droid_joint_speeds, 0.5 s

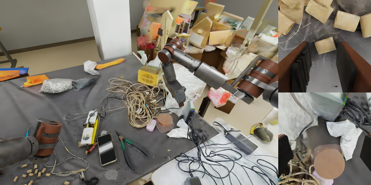R joints -14 84 37 -54 38 120 119, 669 -213 194, 8 -37 -93, -97 -23 1, 72. L joints -134 -94 9 -110 47 109 0, 375 660 15, 0 1 -100, 99 -12 0, 26. Torso joints 503. Base. Camera 152 0 691, 76 -1 -65, -2 -100 -1

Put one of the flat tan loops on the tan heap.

[0.00, 0.00, 0.00, 0.00, 0.00, 0.00, 0.00, 0.00, -0.01, 0.00, -0.01, 0.01, 0.00, 0.00, 0.00, 0.78, 0.000, 0.000, 0.000, 0.000]
